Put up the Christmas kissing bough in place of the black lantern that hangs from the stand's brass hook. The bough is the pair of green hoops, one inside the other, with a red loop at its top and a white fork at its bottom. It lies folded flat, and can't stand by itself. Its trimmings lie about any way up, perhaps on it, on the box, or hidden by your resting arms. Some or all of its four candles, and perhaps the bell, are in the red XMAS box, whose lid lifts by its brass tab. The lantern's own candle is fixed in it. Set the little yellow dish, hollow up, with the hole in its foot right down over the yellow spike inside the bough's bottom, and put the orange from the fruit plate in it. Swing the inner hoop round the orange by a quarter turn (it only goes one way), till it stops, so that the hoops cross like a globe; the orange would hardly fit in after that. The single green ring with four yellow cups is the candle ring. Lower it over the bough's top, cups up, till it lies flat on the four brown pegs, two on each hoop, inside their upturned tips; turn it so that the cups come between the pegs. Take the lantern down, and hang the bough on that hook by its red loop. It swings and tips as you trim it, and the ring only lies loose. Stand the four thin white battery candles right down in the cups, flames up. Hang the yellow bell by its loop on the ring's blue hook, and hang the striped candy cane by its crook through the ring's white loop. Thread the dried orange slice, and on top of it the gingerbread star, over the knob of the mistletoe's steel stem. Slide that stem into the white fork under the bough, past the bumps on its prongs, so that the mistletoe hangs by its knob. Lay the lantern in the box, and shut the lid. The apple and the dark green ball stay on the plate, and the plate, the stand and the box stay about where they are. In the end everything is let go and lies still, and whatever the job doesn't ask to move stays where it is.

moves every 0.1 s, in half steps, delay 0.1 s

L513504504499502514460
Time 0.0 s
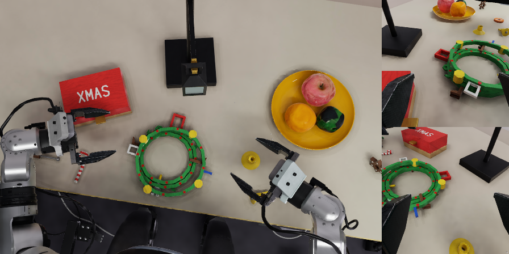C576 R526676280423525559559493580082e558671208 L459683294595522521522495403082e423670239

L527510505497504529460
L538512505497506539460
L540514505496506542471
L540514507496504542484e489468529
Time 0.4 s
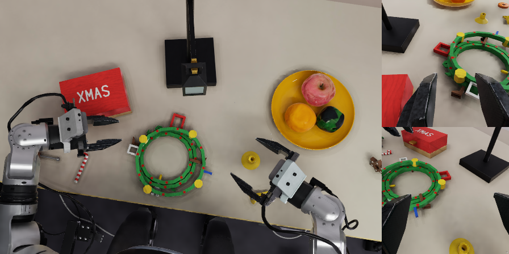C576 R526676280423525559559493580082e558671208 L466685295588543517520499402024e422667242

L538516505496504542495e492466534
L538518505496504542500
L539518503493504540500
L534520506494504542500
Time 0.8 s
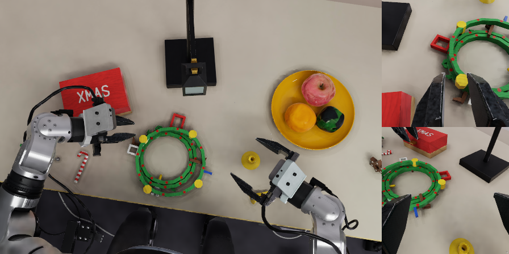C576 R526676280423525559559493580082e558671208 L473686296576563513516501401021e423662249

L531522504494502542500
L525520505495502540500
L523520504495502536500
L517516505495500529500
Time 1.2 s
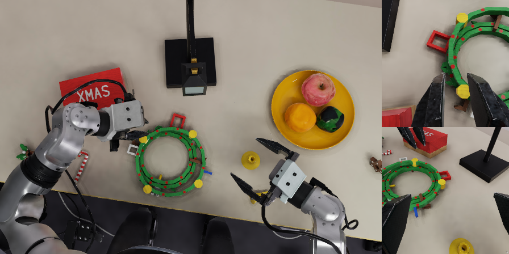C576 R526676280423525559559493580082e558671208 L478688297562577510513502401021e426659256

L509512502497498519500
L505510503499498516500
L509504506501500516500
L514502510501502516500
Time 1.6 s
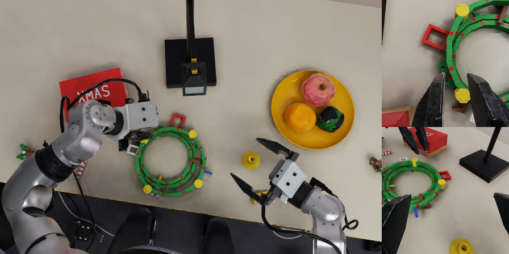C576 R526676280423525559559493580082e558671208 L481690297552585507511502401021e431657262

L512504508499500516500
L510504508499500516500
L505502507500498512500
L501500508501498506500
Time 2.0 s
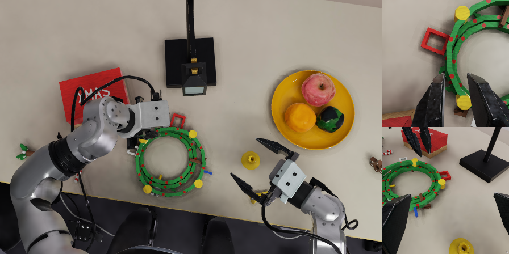C576 R526676280423525559559493580082e558671208 L482692297545589505510501401021e434655264

L500498508
L501494508
L502492510
L503492507
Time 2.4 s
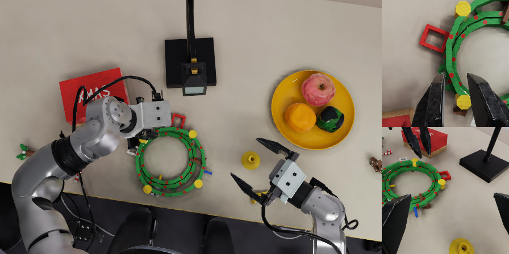C576 R526676280423525559559493580082e558671208 L482692297545589505511501401021e434655265

L501494508
L501496506
L501496504
hold
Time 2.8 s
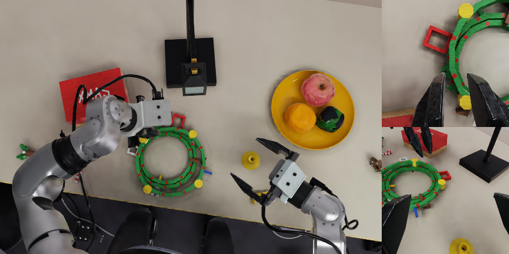C576 R526676280423525559559493580082e558671208 L482691298545589506511502401021e435655265

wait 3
L509514502
L515526505502500500500
L513532506
L509532504
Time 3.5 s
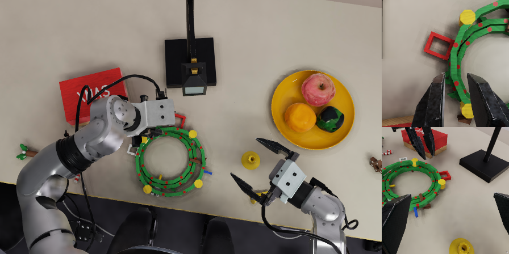C576 R526676280423525559559493580082e558671208 L485694299546589507510503401021e436656265

L509528502
L506524501
L502520500
L502518500
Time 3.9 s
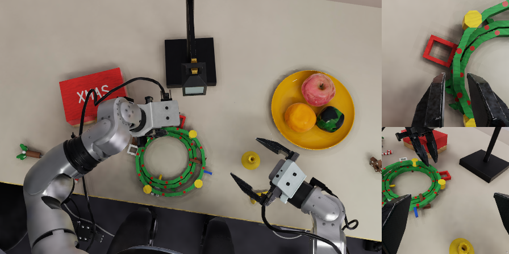C576 R526676280423525559559493580082e558671208 L486697300546589508511503401021e438658265

L504520499
L506522499
L504518497
L501512496500498500479
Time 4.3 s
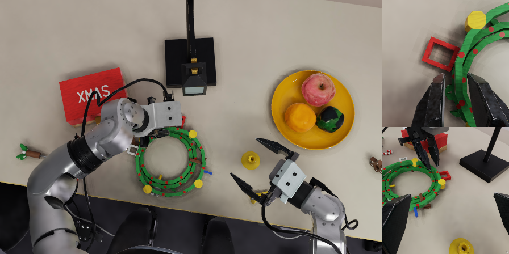C576 R526676280423525559559493580082e558671208 L487700300546589508511503401015e439660265

L499508496500498500479
L499506496500500500492
L499506496498500500495
L499504496498500500495
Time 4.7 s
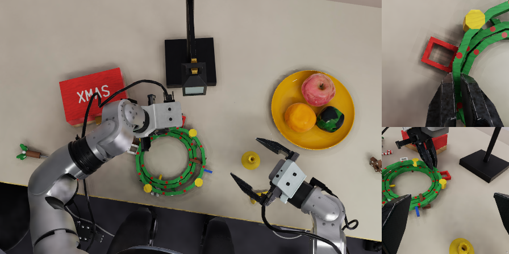C576 R526676280423525559559493580082e558671208 L487700300546588508511503401006e439659265

L499504496498500500495
L499504496
L499504496
L499504496
L500504498
L500504498
L500504498
L500504498
L500504498
hold
L500504498
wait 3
L499474496
L499446496496500499495
L501444494487500484495
L505456495478500472495
L507470493473498464495
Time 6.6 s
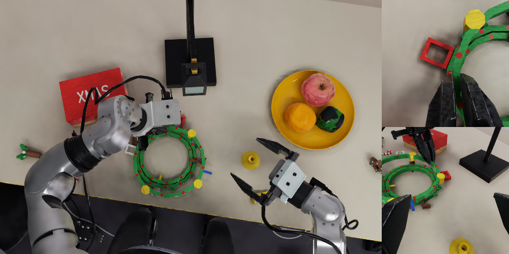C576 R526676280423525559559493580082e558671208 L487694297553585499512491401006e438658265

L509470494473498462495
L511470492473496462495
L513468492473496462495
R494482499513498506460 L517466484471494463495
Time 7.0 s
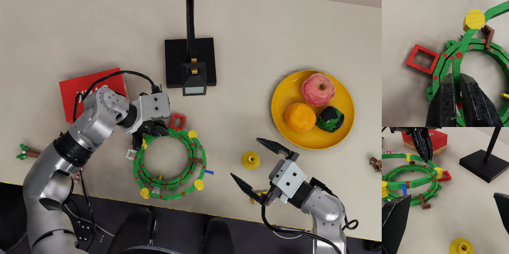C576 R526676280423524559559493580075e557672208 L488692295569571486511470405006e437660264

R487464498527496513460 L521464482471494463495
R486450499538496517460 L523460479471492463495
R486446499540496517475 L525458479471492463495
R485446497540496517487 L525456479471490463495e495504493
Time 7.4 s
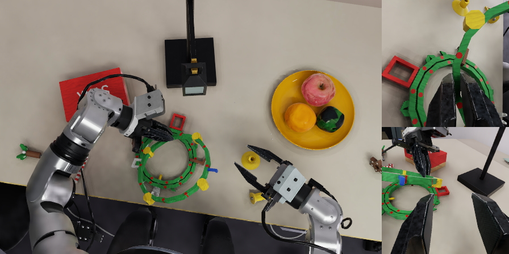C576 R523668280420504560559482579027e554675208 L492688290583552478508451413006e437663262

R485448497537496515500 L527456479469490463495e495506493
R485448495538496517500 L526454477469490463495
R485448495540494517500 L526454477467492466495
R485448495540494517500 L523450479469492465495
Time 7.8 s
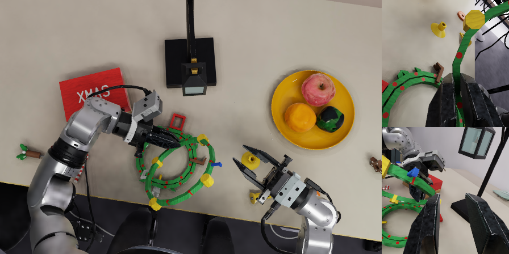C576 R521660280420485558560472575025e550678210 L496684286591533475503435424006e437665260

R483448495540494517500 L523448479469494465495
R480450494538494517500 L521446480469494465495
R480450494538494517500 L523444479469496465495
R480450494538494517500 L522442477469496465495
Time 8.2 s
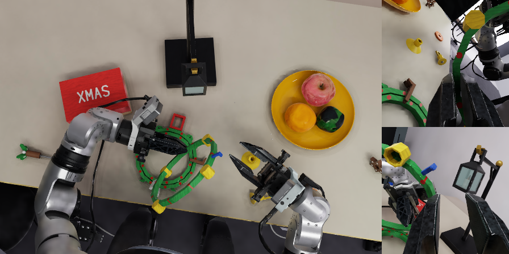C576 R519651279421464550562461568025e545681214 L500677282597510476493421439006e439670257

R480450494538492517500 L522442476467498466495
R484470493525494512500 L518448478474500472495
R489488496511496504500 L511456484484500481495
R491498496 L508466488490500488495
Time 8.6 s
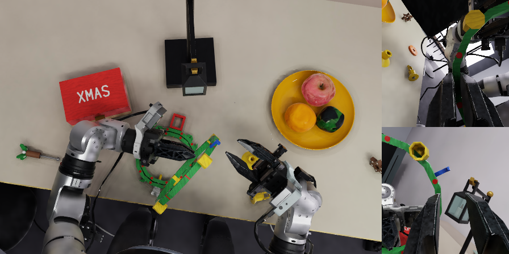C576 R517644279424450542564454562025e541683218 L503671279597491478481413454006e442674255

R491500498 L508470488492502489495
R493500497 L508472488494502489495e496498499
R493500497 L508474488494502489495e491498498
R493500497 L508474486494502489495
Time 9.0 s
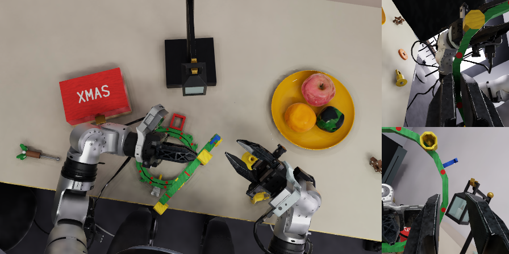C576 R517644279424451541563454563025e541683218 L504668278597486480478412459006e443675254

R496500499 L508478490494502491495
L503482493499504494495
L501484496501504496495
L501486496503504495495
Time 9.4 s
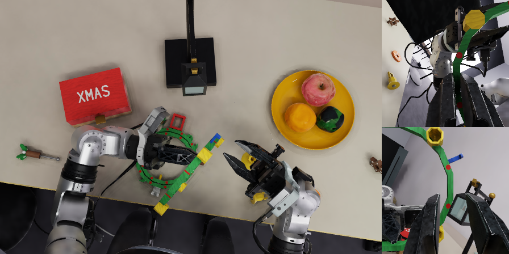C576 R516645279423450541563454563025e541683218 L505667277597483481476411461006e443676253

L501488496
L501488496
L500490498
L500492498
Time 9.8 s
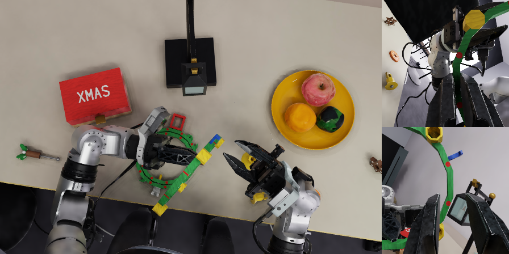C576 R516644279423450540563454563025e541683218 L505666277596482479475411461007e443675253

L500496498
hold
hold
hold
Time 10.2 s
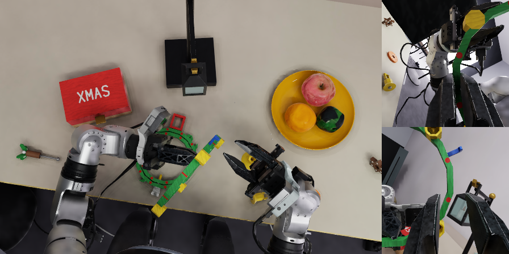C576 R516644279423450540563454563025e541683219 L505665276596481479474412461007e442675253

hold
R487492505500498498500
R475482509497494496500
R470480512497496496500
R472484511497498496500
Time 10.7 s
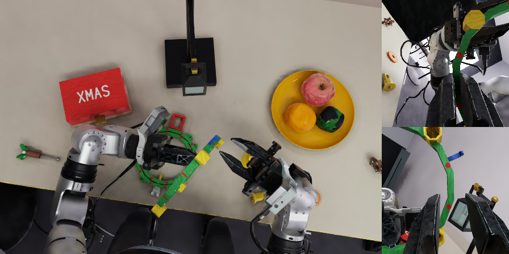C576 R513642279422451538561454565025e541683220 L505665276596481479474412461007e442675253

R479490510
R483492509
R487494508
R491496506500500498475
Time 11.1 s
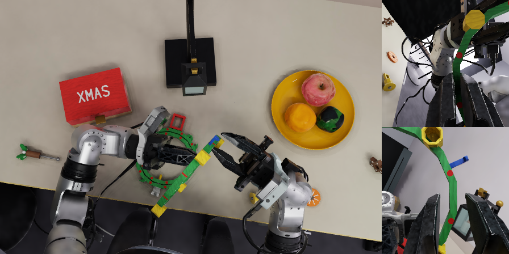C576 R510640281421452538560454565025e541682222 L505665276596481479474412461007e442675253

R494498503500500498475
R498500502500500500489
R498500500500500500494
R500500500500500500494
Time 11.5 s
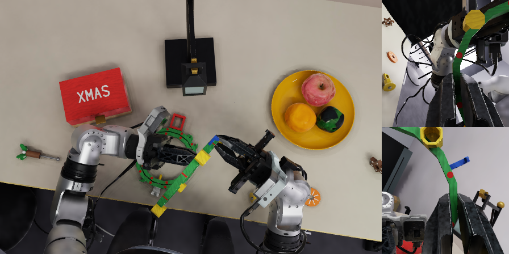C576 R509640281421452538560453565007e541682223 L505665276596481479474412461008e442675253

R500500502500500500494
R498500500
R498500500
R500500500
hold
L500500500498500500514
L500500500498500500513
L500498500500500500509
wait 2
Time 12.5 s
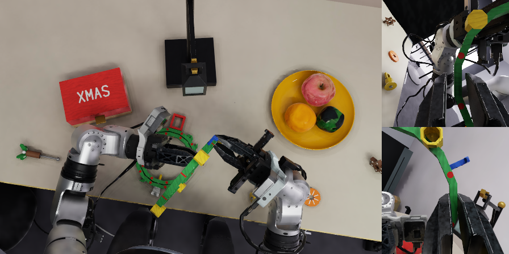C576 R509640281421452538559453565007e541682223 L505665276596481479474412461018e441675253

hold
L476504504
L451510511500498502500
R512516510487508494494 L456522512507486513531
R524530518473514487494 L473526509510476521531
R531542523464518482494 L489522506517472525518
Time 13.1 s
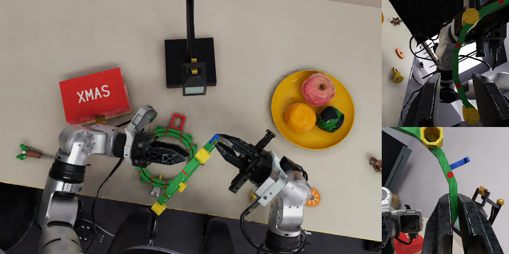C576 R511643283421460546561457567007e544681221 L498669278599490487485412455047e436674251

R531542525464518482494 L491516508517472527500e476504470
R531542527464518482494 L492518510516470530500e472500473
R533542526464518482494 L492518512513470528500
R535544526462518483494 L496518513513472528500
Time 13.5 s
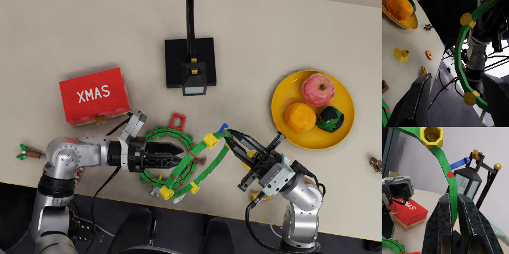C576 R516650287423477559563464569007e549679218 L497673279600507502507415448048e434675246

R535544526462520483494 L494518520514472530500
R537544524462520483494 L492524524512472530500
R537542524464520484494 L491530528510472533500
R537542524464520484494 L492536532509474535500
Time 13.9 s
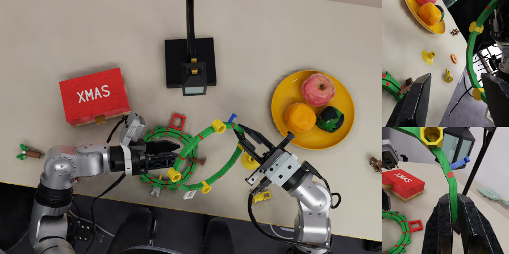C576 R522658291429501570568473569007e554675218 L496677283595525519532424444048e433676244

R537540524464518484494 L492540534509474535500
R537542524462518483494 L494544532507476535500
R537544524462518483494 L494546532507476537500
R539548523460520483494 L491546530507476539500
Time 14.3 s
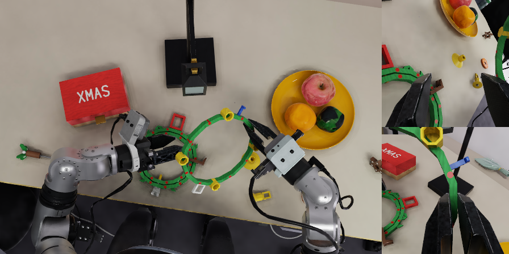C576 R527664295437523575572480567007e558671221 L495683289584543534555436447048e435677245

R541548523460522483494 L491544528509478539500
R543550522460522483494 L490540524509478539500
R543548522462522483494 L490538522508478541500
R545548522462522483494 L489532518508476541500
